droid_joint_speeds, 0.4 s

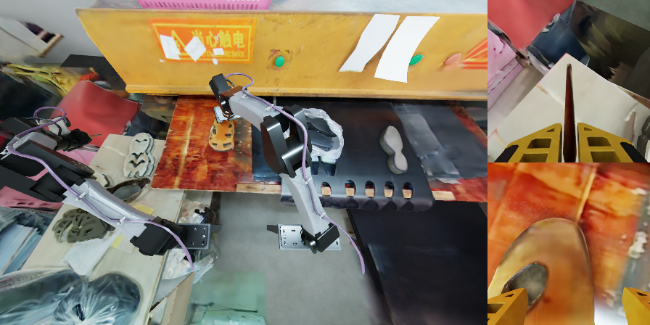R joints 33 145 124 -38 9 13, 523 81 183, 52 14 -84, 30 -95 2, 67. L joints 57 155 132 -25 19 19, 404 754 161, 61 35 -71, 51 -86 2, 7. Camera 48 0 704, 40 0 -92, 1 -100 0

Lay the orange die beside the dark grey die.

[-0.01, 0.26, 0.58, -0.34, -0.04, 0.04, 0.28, 0.02, 0.14, -0.20, 0.37, 0.02, 0.02, 1.00]
